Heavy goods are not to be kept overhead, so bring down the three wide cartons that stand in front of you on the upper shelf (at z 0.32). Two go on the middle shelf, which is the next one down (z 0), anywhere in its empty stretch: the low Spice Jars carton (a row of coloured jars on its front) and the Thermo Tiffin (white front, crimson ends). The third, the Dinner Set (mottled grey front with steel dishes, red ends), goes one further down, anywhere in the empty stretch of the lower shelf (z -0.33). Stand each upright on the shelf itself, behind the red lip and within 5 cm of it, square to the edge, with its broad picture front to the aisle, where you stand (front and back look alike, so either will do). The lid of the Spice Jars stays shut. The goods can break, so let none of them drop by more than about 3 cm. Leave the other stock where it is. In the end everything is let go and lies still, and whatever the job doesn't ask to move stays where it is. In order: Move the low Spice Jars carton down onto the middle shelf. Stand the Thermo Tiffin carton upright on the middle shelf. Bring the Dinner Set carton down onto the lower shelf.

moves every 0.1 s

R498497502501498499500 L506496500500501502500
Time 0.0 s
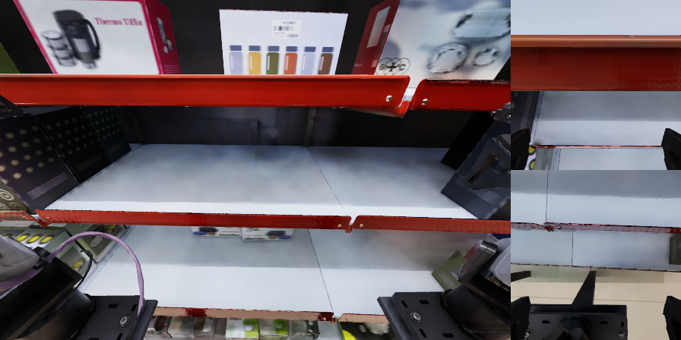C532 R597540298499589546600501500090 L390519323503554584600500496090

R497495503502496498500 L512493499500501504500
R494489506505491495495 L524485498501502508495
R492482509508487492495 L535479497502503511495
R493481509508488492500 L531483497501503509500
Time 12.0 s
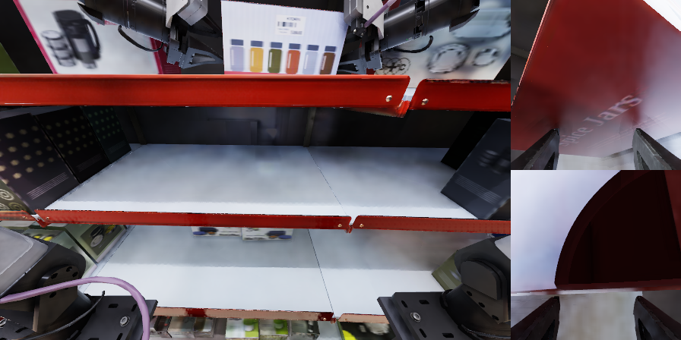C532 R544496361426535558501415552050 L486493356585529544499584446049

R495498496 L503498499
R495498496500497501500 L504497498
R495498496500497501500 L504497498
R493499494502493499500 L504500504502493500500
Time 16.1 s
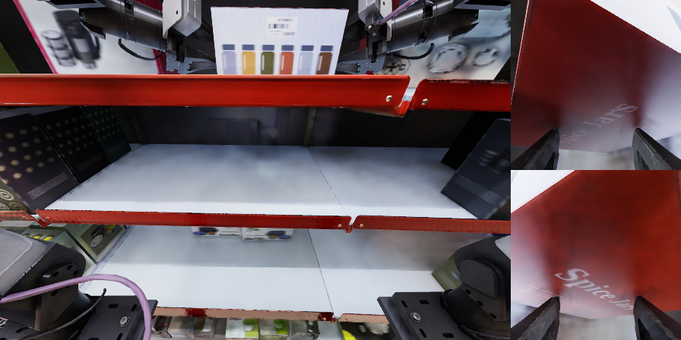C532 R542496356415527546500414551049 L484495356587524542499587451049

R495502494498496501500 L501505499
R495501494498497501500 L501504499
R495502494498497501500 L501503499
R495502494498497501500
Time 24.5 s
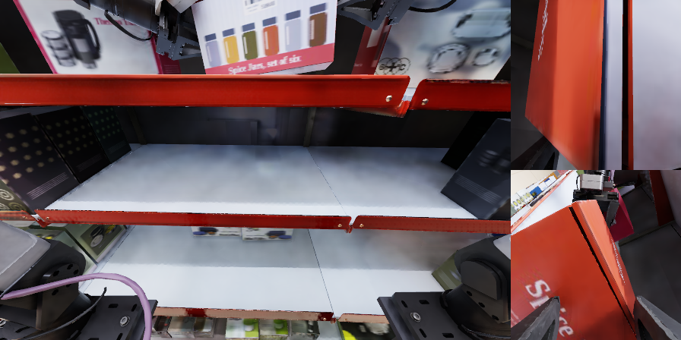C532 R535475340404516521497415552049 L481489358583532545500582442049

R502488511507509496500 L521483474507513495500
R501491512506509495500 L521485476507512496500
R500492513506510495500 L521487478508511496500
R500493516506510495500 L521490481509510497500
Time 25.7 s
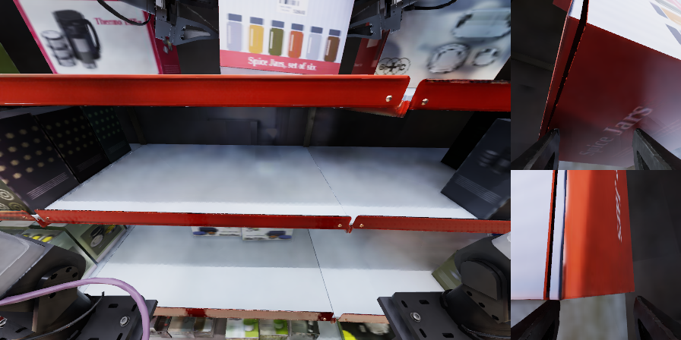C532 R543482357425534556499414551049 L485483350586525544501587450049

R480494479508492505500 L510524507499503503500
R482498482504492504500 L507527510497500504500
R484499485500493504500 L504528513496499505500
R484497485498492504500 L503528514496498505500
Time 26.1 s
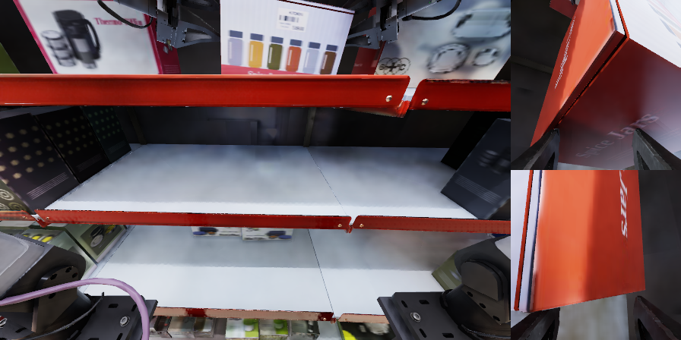C532 R544485356427534559499413549049 L486484350587525543500587450049

R488498488498494503500 L499529517496495505500
R492498490498496503500 L495529519496494506500
R494499491498497502500 L493530521496493506500
R496499492498498502500 L492530521496492507500
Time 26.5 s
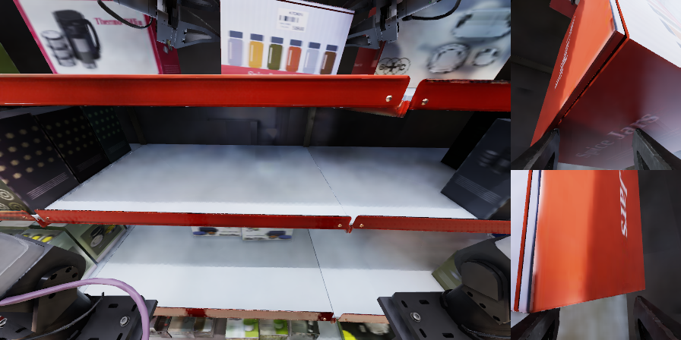C532 R544485356427534559499413549049 L486484350587525543500587450049

R498499492498497502500 L489530521496492507500
R501499492498497502500 L486530521496492507500
R504499492498497502500 L483530521496492506500
R505499492498497502500 L482530521495492506500
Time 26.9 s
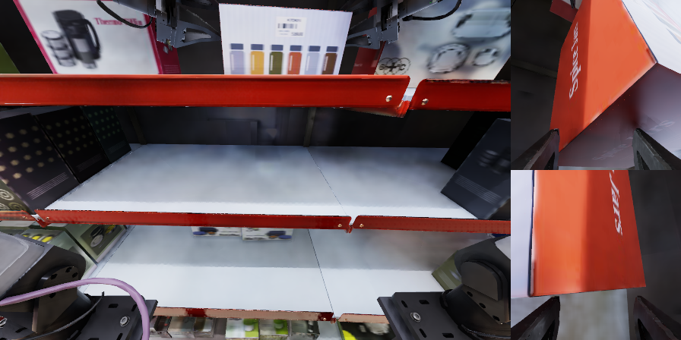C532 R544485356426534559499413550049 L486483349588524541499587451049

R504499492499498502500 L483531522495491507500
R503499492 L483532523494489508500
R503499493 L483533525494488508500
R503498493 L483533526494487508500
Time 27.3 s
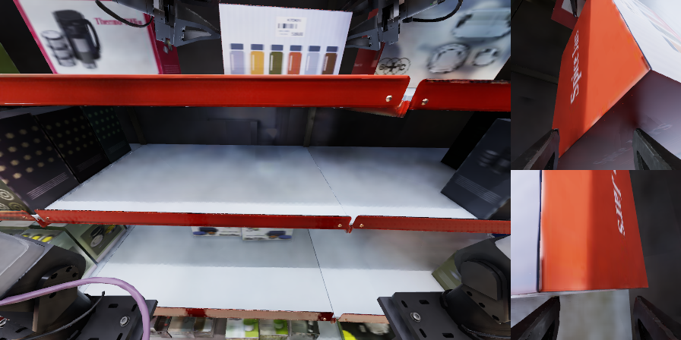C532 R544486356425534557500414550049 L486483348589523539499588452049

R502497493 L483533526494487508500
R502497493 L482534526494487508500
R502497494 L484532525494488508500
R502497495 L487528521494489507500
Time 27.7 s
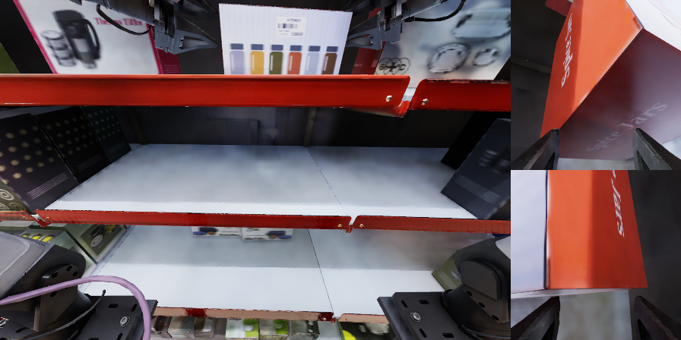C532 R544486355425533557500414550049 L484486350587525542498587451049

R501499497 L491520516495491506500
L493512511497493504500
R501502500 L495505507499495502500
R501502501 L497501504500497501500
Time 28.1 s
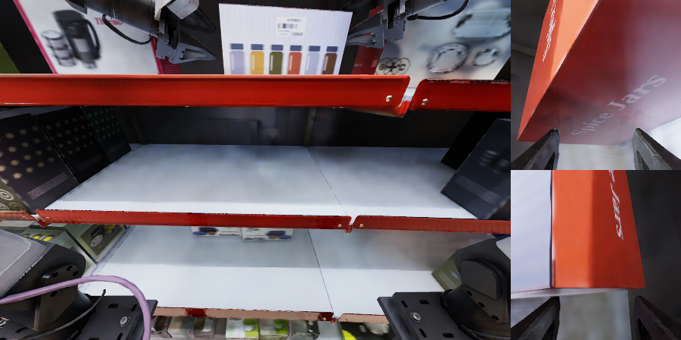C532 R544485354424533557500413550049 L482491354583531546497585447049

L499500502
hold
hold
hold
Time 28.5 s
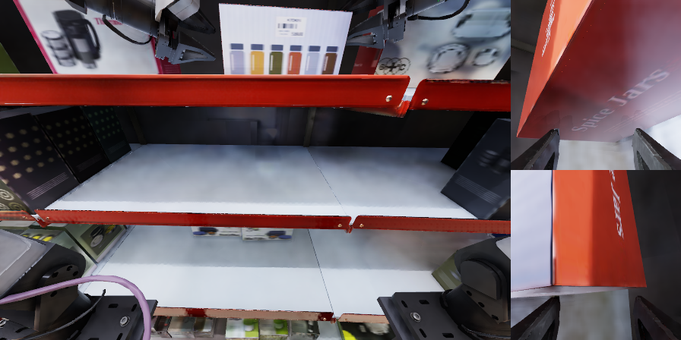C532 R545485354425533557500414550049 L482492355582532547498585447049

hold
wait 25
R499508502505497497500 L501502502496495496500
R499516504510494494500 L502504504492489492500
R499525504506495495500 L503507502495489494500
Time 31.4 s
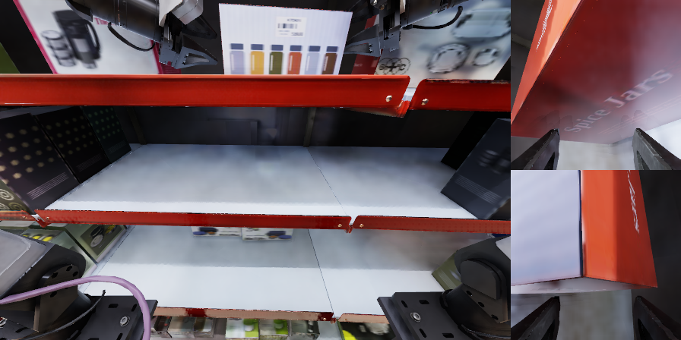C532 R545490355425535556496413549049 L483494355582532548502581442049

R499524502502496496500 L503504498500490497500
R497513501500497499500 L501497497506491500500
R496505500499498500500 L500495497508492502500
R492500500499497501500 L502495497507495501500
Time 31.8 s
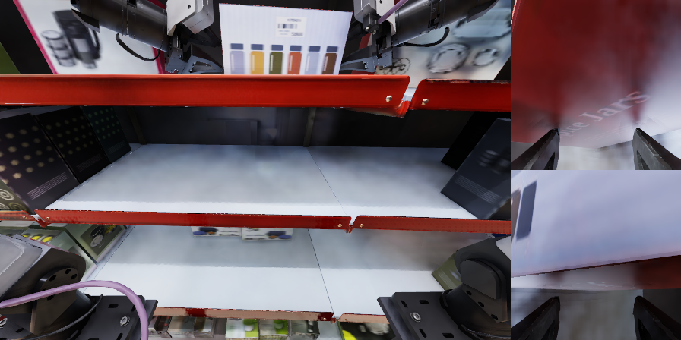C532 R545496356425538554493414551049 L485497354579531553506582443049

R489498499499496501500 L506496495506498501500
R486491495501493503500 L510490492507503499500
R481482488504490505500 L515485488508507497500
R481475487506490507500 L515483487509511497500
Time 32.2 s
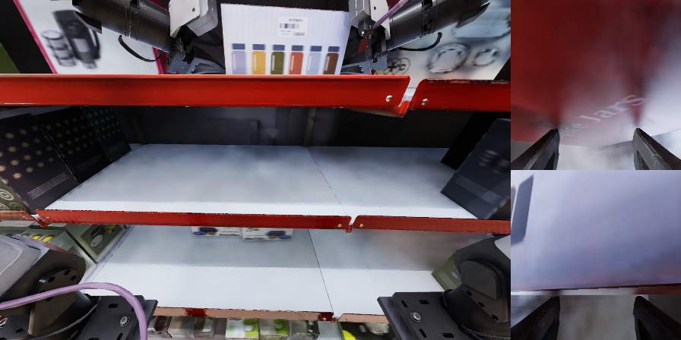C532 R544498357424539552492415553049 L486497354578530555506583445049

R479471485507490509500 L517481485510514497500
R478471485507491510500 L515481488510516498500
R478471485507492510500 L514481491510518498500
R477472484507492511500 L514480494510519499500
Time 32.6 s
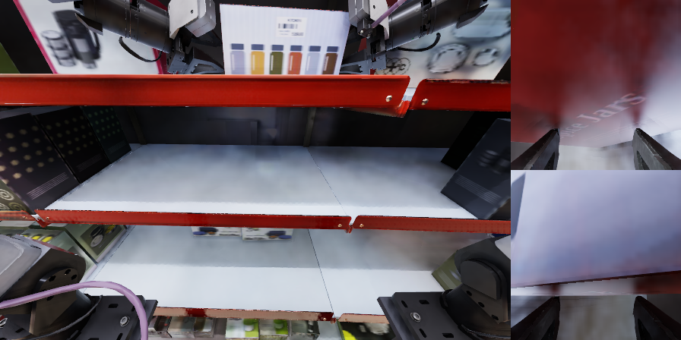C532 R544497357424538553495415552049 L485497355579530554505584446049

R477472483506493511500 L514480495509519499500
R478474482506493510500 L514480494509519499500
R478476482505492510500 L514480492508519499500
R481485483502492508500 L511487493505514499500
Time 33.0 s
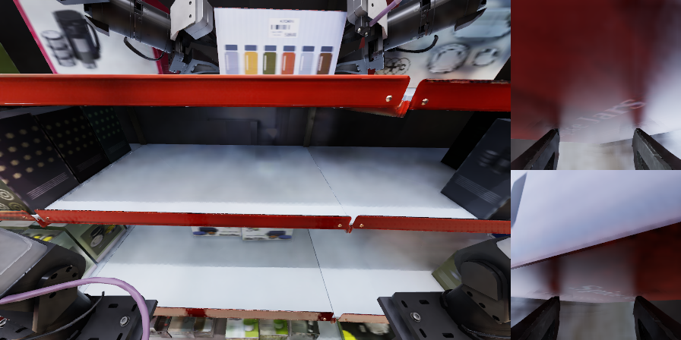C532 R543497357424535555498414552049 L484497359581531550501585447049

R483493484500491506500 L509493493502509499500
R484494484499491505500 L509494491502508499500
R488496487499492503500 L504496493501504500500
R492497489499493503500 L500498494501502501500
R494498491498494502500 L497499496501500501500
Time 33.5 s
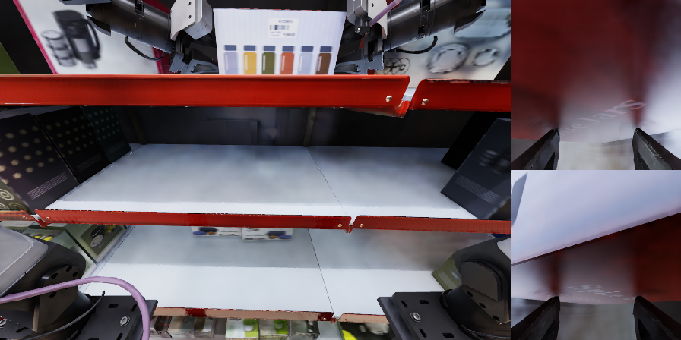C532 R542496357424534555499414552049 L484497360581531549500585447049

R496498492499494503500 L496499495
R498498495499494503500 L495499494
R500497497499495503500 L494499493
R499498497499496502500 L495499493
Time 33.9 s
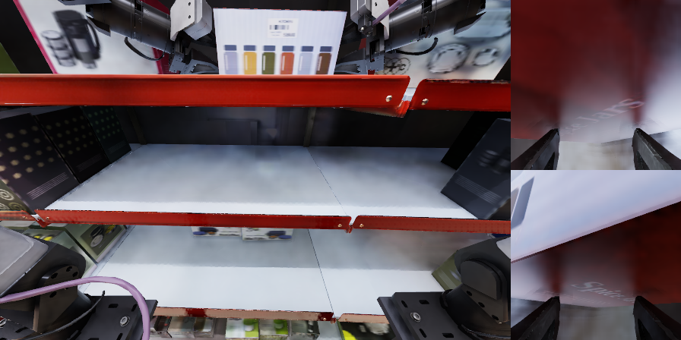C532 R542497356421533553499415552049 L484497360581531549500585447049

R498498499499497501500 L495498493
R499497502 L496497494
R499496501 L496497494
R499494500 L496497494
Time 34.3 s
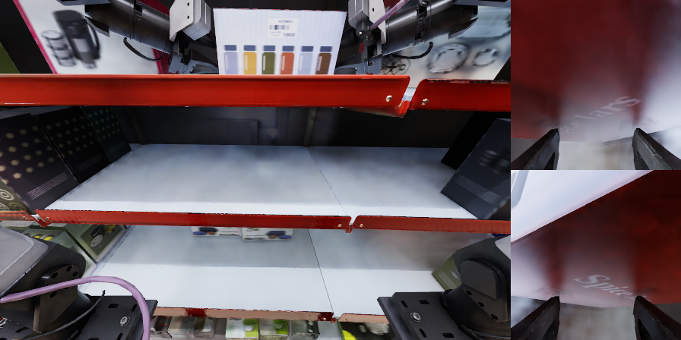C532 R542498358421534551499416554049 L484497360582531548499585447049

R499491497 L496497495
R498490497 L497497495
R499490497 L498498497
R499492498
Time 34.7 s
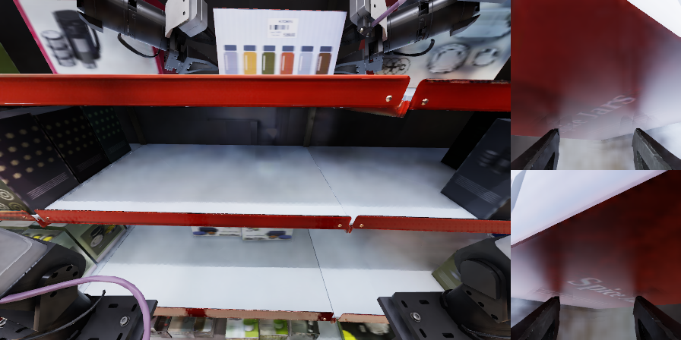C532 R542497357420533551499415553049 L483496358582531549499585448049

R499496498
hold
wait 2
R498499500500498501500 L503500502500496501500
R496498500500496501500 L505499504501494501500
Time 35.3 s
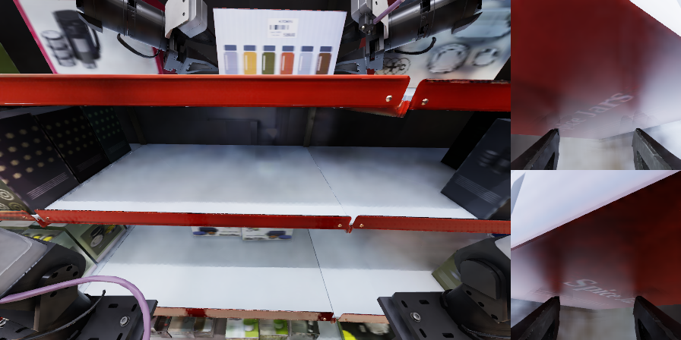C532 R542496357420533550499415553049 L483496358581532550499585448049

R495498500500496501500 L507499501500495500500
R494498500500496501500 L508497499500498499500
R494500499500497501500 L506496498500500498500
R494500499500497501500 L507496497
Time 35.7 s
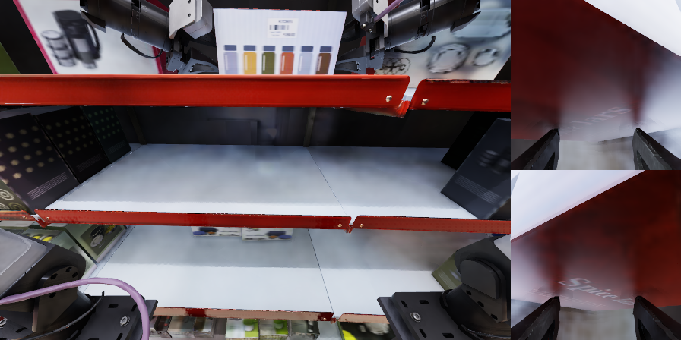C532 R542496358419532549499415553049 L484497358580532551499585447049

R491499497501495501500 L509496495501503498500
R489498495501494502500 L511495494501504498500
R489498494501494502500 L512495493501505497500
R489498494500494502500 L511495494501504497500
R489499495500494502500 L511495494501504497500
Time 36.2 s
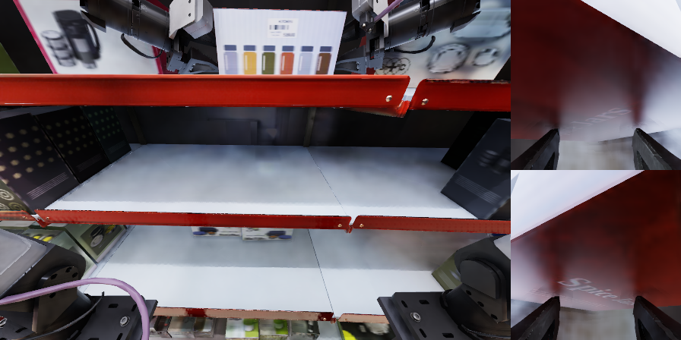C532 R542496358419532549498415553049 L484497358580532551499585447049

R489498494501494502500 L511495494501504498500
R489498494501494502500 L511495494501505498500
R489498495501494502500 L511495494501505498500
R490498495501494502500 L511495494501504498500
R490498495501494502500 L510495494501504498500
R490498495501495502500 L510495494502505498500
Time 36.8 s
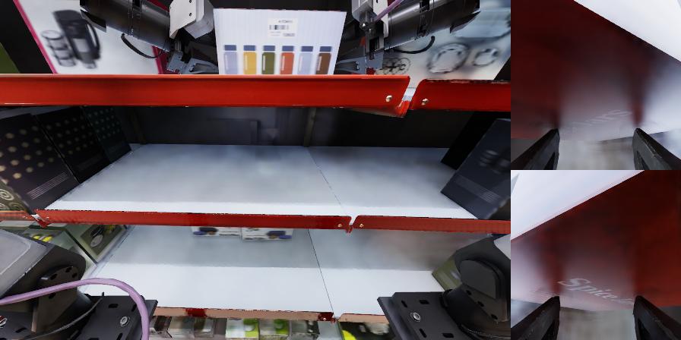C532 R542496358419532549498415553049 L484497358579533551500585447049

R490498495500495502500 L510496494502505498500
R490499495500495502500 L510496494502505498500
R490498495500495502500 L510496494502505498500
R490498495501495502500 L510496494502505498500
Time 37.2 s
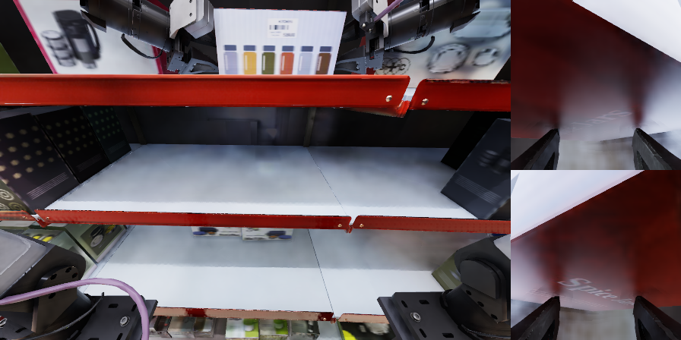C532 R542496358419532549498415553049 L484497358579532552500585447049

R490498495501495502500 L510495494502506498500
R490498495501495502500 L510495494502506498500
R490498495500495502500 L510496494502506498500
R484493489502490503500 L517490489503510496500
R477488483504486505500 L523484484505514495500
R474481479506484506500 L527476480508516493500
R472474474508482508500 L529468476510519492500
R472468473508481508500 L529461475511519492500
R472461472510481508500 L529455474513519491500
R472457472509481508500 L529451475512519492500
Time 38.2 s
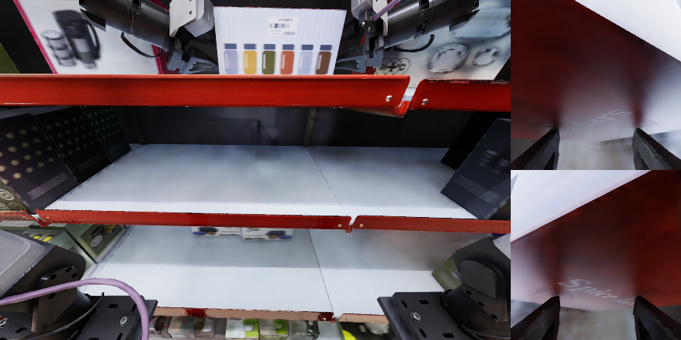C532 R542494358419532549498415553049 L484496358579532552501585447049

R472455471509481508500 L529449475512519492500
R472457471509481508500 L529450476512519492500
R472462471509481508500 L529456477512519492500
R472470471508481508500 L529463478511519493500
